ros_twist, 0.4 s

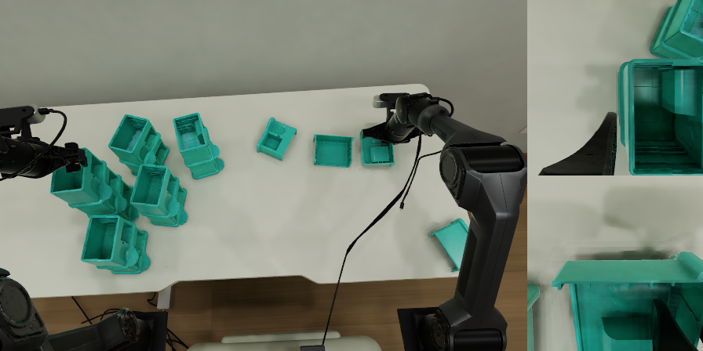R 481 -314 44, 18 -7 -98, -2 -100 7, 22. L 317 440 275, 34 4 -94, 12 -99 0, 87. Camera 25 8 852, 40 3 -91, -1 -100 -4

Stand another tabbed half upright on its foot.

right_twist: {linear: {x: -0.001, y: 0.000, z: 0.001}, angular: {x: 0.00, y: 0.00, z: 0.01}}
right_gripper: {position: 0.000}
left_twist: {linear: {x: 0.000, y: 0.000, z: 0.000}, angular: {x: 0.00, y: 0.00, z: 0.00}}
left_gripper: {position: 0.088}
